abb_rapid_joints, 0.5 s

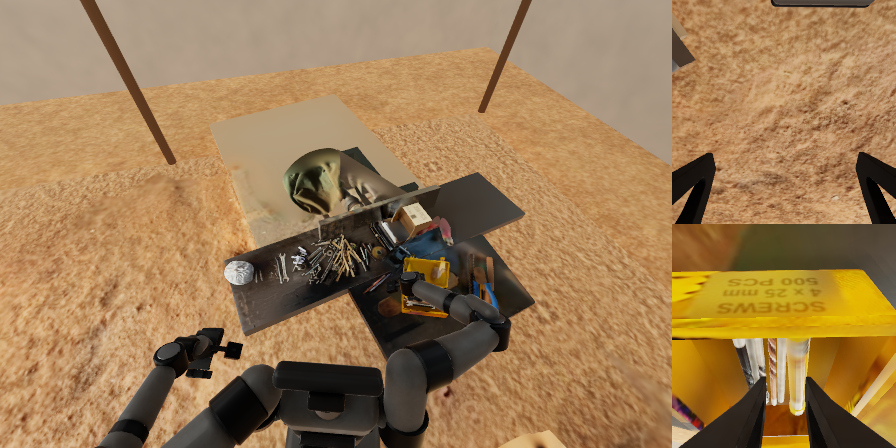R joints -61 52 -82 -98 -17 50 -64, 420 -313 30, 0 -35 -94, 100 -7 3, 25. L joints -93 132 -110 -133 -20 -3 -64, 125 370 140, 1 0 -100, -100 0 -1, 89. Camera -117 -14 1102, 64 3 -77, 6 -100 1
T_ROB_R: MoveAbsJ [-61.4,51.9,-81.7,-98.4,-16.8,50.1,-63.6], vmax, fine, tool0;
T_ROB_R: g_MoveTo 24.9;
T_ROB_L: MoveAbsJ [-93.3,131.5,-110.3,-133.5,-20.1,-3.1,-64.3], vmax, fine, tool0;
T_ROB_L: g_MoveTo 89.2;

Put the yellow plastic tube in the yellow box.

T_ROB_R: MoveAbsJ [-64.6,55.1,-81.2,-101.8,-14.9,48.5,-65.4], vmax, fine, tool0;
T_ROB_R: g_MoveTo 34.7;
